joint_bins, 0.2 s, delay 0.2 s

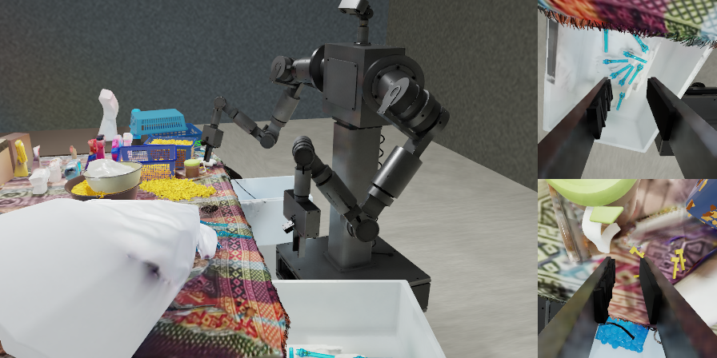R joints 104 -61 -47 -103 19 116 -29, 442 -628 72, 28 8 -96, 15 -99 -3, 22. L joints 55 73 -87 -106 -15 140 -22, 422 526 128, 2 -2 -100, 1 -100 2, 32. Camera 935 1679 815, -32 -88 -34, -94 34 0

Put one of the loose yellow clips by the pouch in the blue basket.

128 128 128 128 128 128 128 53 128 128 128 128 128 128 128 81
